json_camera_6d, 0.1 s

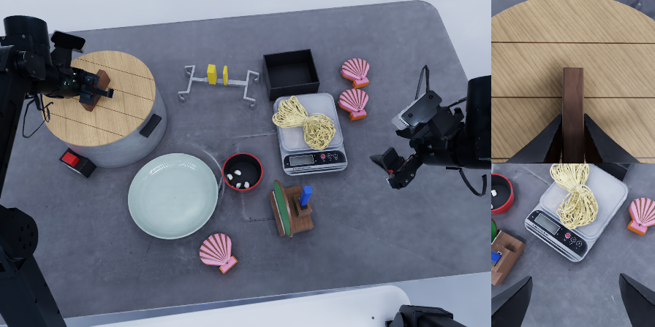R 252 -29 611, -36 -5 93, 74 -62 26, 70. L -325 -159 757, 18 -7 98, 94 30 -15, 14. Camera 763, -2 -40 -92
{"right": {"position": [0.252, -0.029, 0.611], "rotation": [-0.563, -0.783, -0.263, 0.742, -0.620, 0.257], "gripper": 0.070}, "left": {"position": [-0.325, -0.159, 0.757], "rotation": [0.278, -0.953, -0.122, 0.943, 0.295, -0.155], "gripper": 0.014}}

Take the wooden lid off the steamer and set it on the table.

{"right": {"position": [0.252, -0.029, 0.611], "rotation": [-0.563, -0.783, -0.263, 0.742, -0.620, 0.257], "gripper": 0.072}, "left": {"position": [-0.327, -0.162, 0.747], "rotation": [0.280, -0.952, -0.121, 0.942, 0.297, -0.156], "gripper": 0.001}}
